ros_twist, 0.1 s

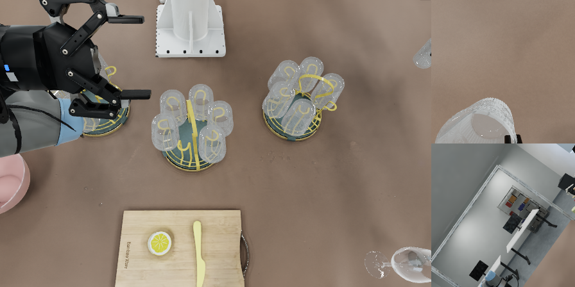R 595 -65 540, 1 100 -1, 57 -1 -82, 87. L 201 853 106, -6 4 -100, 86 -51 -7, 7. Camera 834 -16 815, -40 9 -91, 7 100 7

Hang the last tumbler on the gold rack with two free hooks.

right_twist: {linear: {x: 0.000, y: 0.000, z: 0.000}, angular: {x: 0.00, y: 0.00, z: 0.00}}
right_gripper: {position: 0.087}
left_twist: {linear: {x: 0.366, y: -0.282, z: 0.056}, angular: {x: -0.42, y: -0.54, z: -0.80}}
left_gripper: {position: 0.000}
